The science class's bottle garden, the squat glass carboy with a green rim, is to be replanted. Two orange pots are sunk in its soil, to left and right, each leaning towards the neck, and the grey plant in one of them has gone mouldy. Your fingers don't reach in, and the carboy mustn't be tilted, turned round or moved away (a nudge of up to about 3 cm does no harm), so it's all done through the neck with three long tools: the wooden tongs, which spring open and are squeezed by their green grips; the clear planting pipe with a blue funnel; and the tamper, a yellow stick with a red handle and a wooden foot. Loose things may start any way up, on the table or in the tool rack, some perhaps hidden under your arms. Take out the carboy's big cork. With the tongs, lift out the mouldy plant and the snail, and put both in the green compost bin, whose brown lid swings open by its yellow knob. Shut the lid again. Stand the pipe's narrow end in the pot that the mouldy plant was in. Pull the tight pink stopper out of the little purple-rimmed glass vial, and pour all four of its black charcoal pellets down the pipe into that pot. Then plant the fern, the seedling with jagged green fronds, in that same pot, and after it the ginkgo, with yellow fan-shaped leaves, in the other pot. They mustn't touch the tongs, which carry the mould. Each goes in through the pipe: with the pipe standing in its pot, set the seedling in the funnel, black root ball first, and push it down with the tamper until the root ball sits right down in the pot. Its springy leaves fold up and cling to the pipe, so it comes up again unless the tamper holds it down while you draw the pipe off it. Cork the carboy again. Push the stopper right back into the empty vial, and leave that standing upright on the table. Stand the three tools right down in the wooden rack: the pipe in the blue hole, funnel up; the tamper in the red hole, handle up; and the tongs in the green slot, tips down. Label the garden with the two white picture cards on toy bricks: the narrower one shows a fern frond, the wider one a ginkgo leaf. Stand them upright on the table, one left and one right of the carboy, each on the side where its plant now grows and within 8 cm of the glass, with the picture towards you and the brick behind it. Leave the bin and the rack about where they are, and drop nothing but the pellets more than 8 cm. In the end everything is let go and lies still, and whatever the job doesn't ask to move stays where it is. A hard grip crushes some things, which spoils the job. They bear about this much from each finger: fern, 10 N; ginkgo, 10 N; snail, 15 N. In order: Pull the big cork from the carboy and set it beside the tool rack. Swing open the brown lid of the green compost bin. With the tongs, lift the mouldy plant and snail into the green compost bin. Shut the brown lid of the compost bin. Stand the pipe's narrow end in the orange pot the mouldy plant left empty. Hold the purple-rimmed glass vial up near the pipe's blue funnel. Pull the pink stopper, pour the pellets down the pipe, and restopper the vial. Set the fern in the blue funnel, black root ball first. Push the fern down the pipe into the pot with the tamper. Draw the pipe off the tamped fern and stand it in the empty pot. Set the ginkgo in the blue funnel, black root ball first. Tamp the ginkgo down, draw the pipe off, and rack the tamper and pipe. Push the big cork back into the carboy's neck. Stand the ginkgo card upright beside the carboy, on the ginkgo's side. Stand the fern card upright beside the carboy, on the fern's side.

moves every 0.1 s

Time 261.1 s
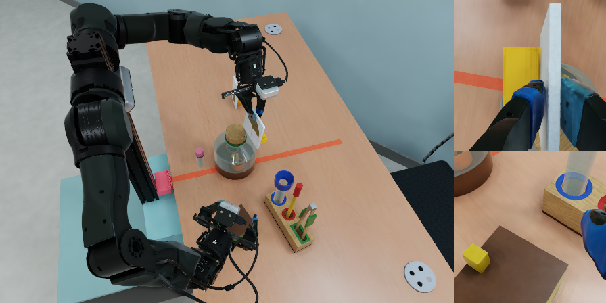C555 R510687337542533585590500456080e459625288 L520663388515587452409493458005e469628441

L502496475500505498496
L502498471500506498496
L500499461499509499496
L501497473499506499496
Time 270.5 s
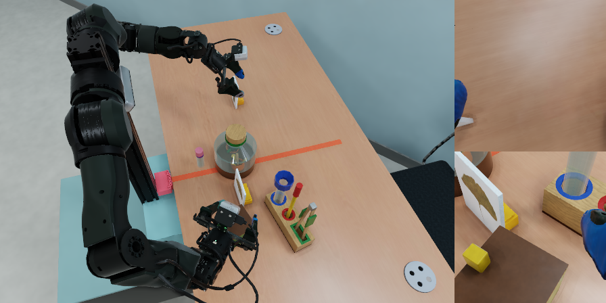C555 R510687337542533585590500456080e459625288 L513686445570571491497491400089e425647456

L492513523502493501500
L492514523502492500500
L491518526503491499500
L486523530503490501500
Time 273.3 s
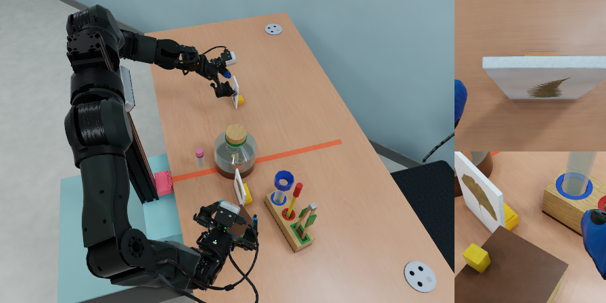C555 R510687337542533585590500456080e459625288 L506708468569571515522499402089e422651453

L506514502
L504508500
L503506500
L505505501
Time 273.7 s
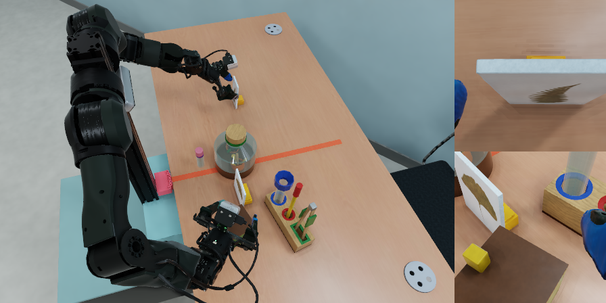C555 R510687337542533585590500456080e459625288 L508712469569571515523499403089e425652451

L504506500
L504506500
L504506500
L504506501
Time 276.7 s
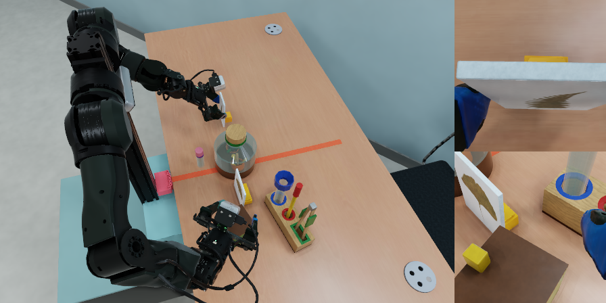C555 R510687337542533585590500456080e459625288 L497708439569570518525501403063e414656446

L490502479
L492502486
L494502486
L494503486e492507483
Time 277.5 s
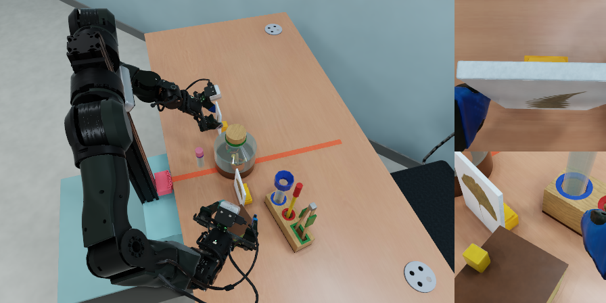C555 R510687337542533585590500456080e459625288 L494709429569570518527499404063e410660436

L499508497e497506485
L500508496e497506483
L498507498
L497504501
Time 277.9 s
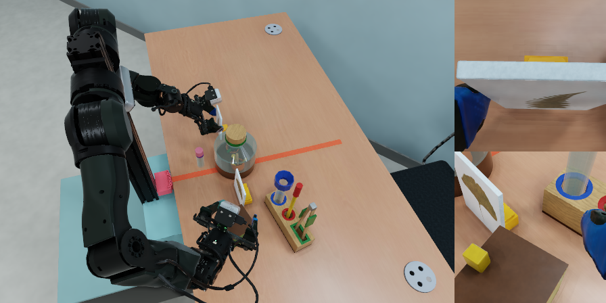C555 R510687337542533585590500456080e459625288 L495711428569570518526499403063e409662432

L498502502
L498502501
L498501501
L498501501
L498501501
hold
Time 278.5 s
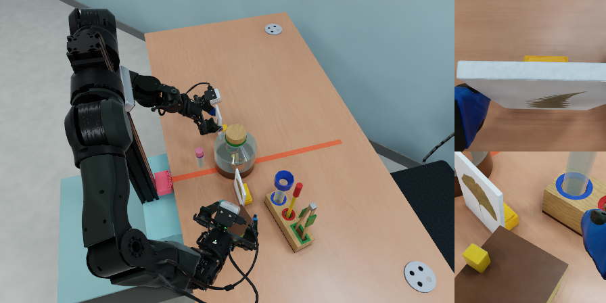C555 R510687337542533585590500456080e459625288 L494712428568571518527499404063e409662432

hold
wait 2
L500503500
L500506500
L500506500
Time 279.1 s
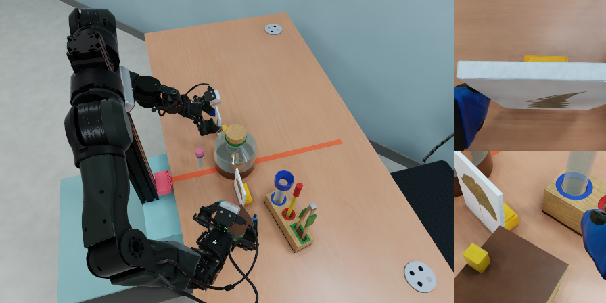C555 R510687337542533585590500456080e459625288 L494713428568571518526500404063e409662432

L501506500e499503490
L501507500e499504488
L499508500
L498505500
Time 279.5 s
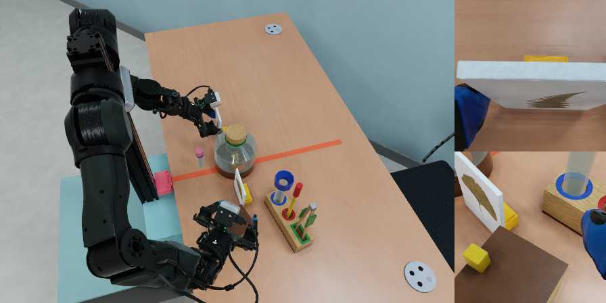C555 R510687337542533585590500456080e459625288 L494715428568571518526499404063e409663428

hold
hold
hold
L501500499500499499517
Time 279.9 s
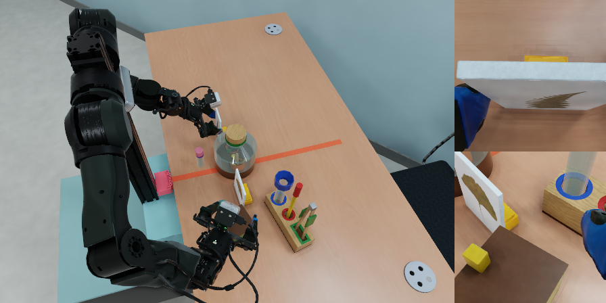C555 R510687337542533585590500456080e459625288 L494715428569570518526499404064e409663428

L501500500500499499517
L500501500500500500514
hold
hold
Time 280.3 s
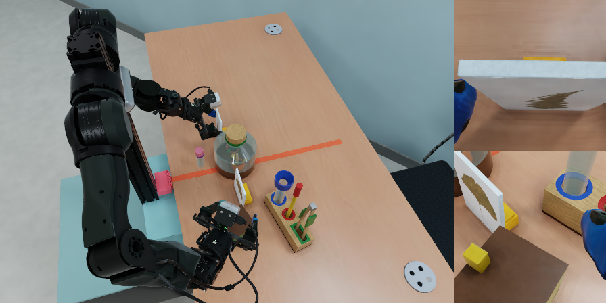C555 R510687337542533585590500456080e459625288 L494715428569570518527499404079e408663428

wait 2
L484483496500501499500
L469466492500502498500
L466457492501507492500
L472457494502512487500e456469510
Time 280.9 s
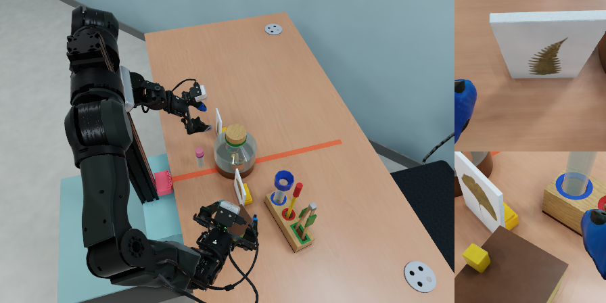C555 R510687337542533585590500456080e459625288 L484704426575565515520499402079e397656432

L474461497503514486500e461465512
L475464497502513486500
L485479499501508492500
L494494499500503498500
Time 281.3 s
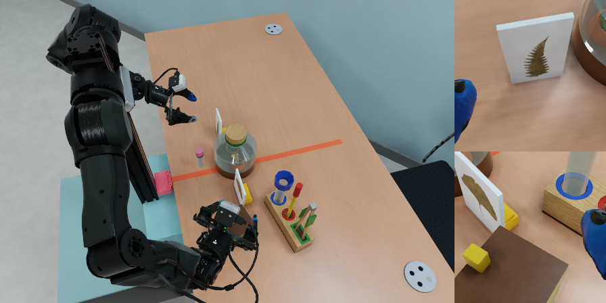C555 R510687337542533585590500456080e459625288 L476693425584553505506500400079e385645436

hold
L501498499
L501498499
L501498499
L501498500
L501499500
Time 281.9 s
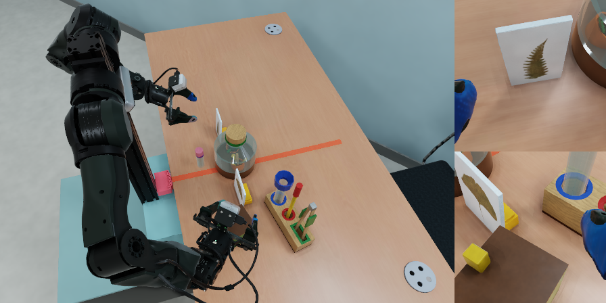C555 R510687337542533585590500456080e459625288 L476693425585553505506500400079e385645436

hold
hold
hold
hold
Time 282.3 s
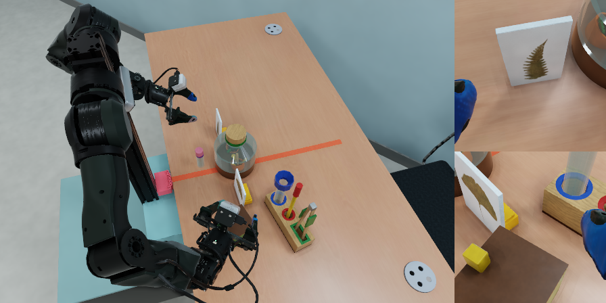C555 R510687337542533585590500456080e459625288 L476693425585553505506500400079e385645436

hold
hold
hold
hold
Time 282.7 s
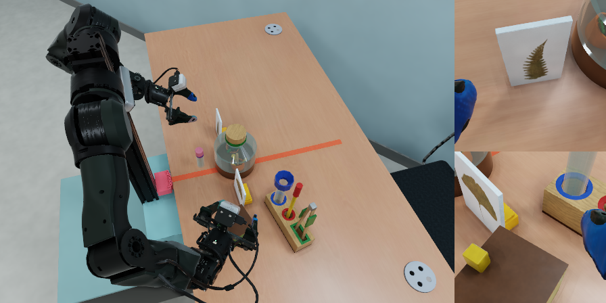C555 R510687337542533585590500456080e459625288 L476693425585553505506500400079e385645436

hold
hold
hold
hold
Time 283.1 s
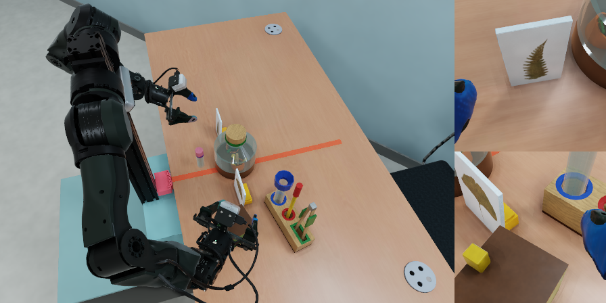C555 R510687337542533585590500456080e459625288 L476693425585553505506500400079e385645436

done
